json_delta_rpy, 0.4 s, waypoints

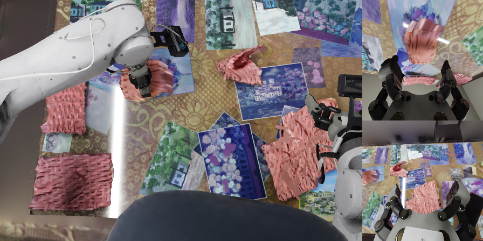R 462 -238 206, 82 13 -56, 15 -99 0, 121. L 472 188 60, 0 0 -100, -85 -53 0, 97. Camera 179 28 1029, 21 4 -98, 20 -98 0

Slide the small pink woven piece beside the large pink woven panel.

{"left": {"position": {"x": 7.6, "y": -3.8, "z": 1.2}, "rotation": {"roll": 0.0, "pitch": 0.0, "yaw": 0.2}, "grip": 0.79}}
